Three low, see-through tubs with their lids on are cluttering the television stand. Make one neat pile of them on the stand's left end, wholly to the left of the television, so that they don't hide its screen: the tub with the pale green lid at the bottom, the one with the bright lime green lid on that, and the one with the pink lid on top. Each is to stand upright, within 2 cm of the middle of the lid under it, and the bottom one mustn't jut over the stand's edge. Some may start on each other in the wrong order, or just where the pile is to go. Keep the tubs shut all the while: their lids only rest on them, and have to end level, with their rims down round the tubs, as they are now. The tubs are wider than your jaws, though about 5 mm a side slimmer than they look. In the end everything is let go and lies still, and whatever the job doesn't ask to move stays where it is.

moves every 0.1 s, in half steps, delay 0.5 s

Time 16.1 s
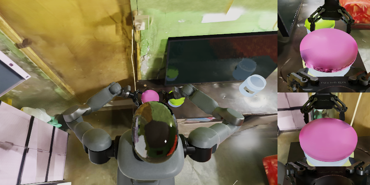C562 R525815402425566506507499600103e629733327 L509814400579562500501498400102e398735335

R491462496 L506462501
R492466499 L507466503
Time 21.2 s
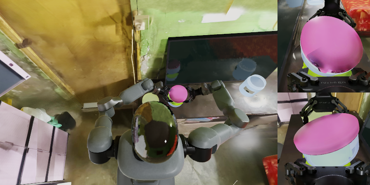C562 R581817411425566506507499600103e632730325 L567815408579562500501499400102e443744354

R523498503 L493504497e492490508
R521500503 L491502500
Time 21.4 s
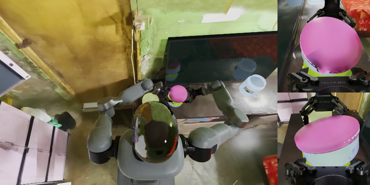C562 R582818411425566506507499600103e631730325 L567815408579561500501499400102e443744354

R517498501 L496498500
R516498503 L496498498
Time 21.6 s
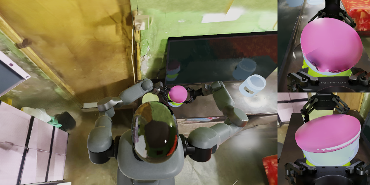C562 R582819410425566505507499600103e631729326 L567816408579561500501499400102e442744354

R516498503 L496498498
R516500503 L496498498
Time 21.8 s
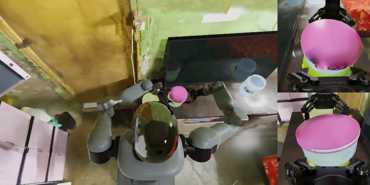C562 R584819410425566506507499600103e631729326 L566817408579562500501498400102e441743354

R516500503e499490513 L496498498
R515498505e499488513 L499498497
